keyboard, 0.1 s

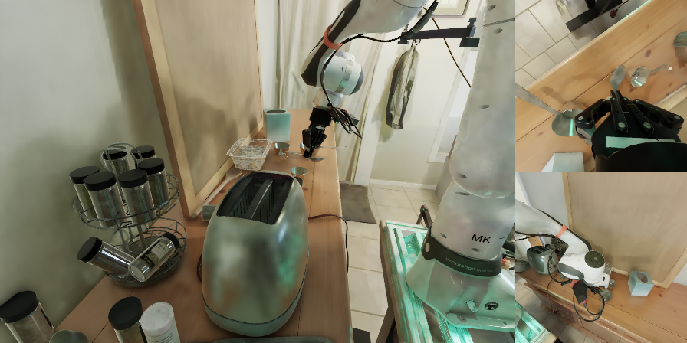R 176 364 869, -29 94 -17, -67 -32 -66, 8. Camera 419, -1 44 90, 100 2 0

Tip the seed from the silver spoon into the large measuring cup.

> d1 f6 s2 x8
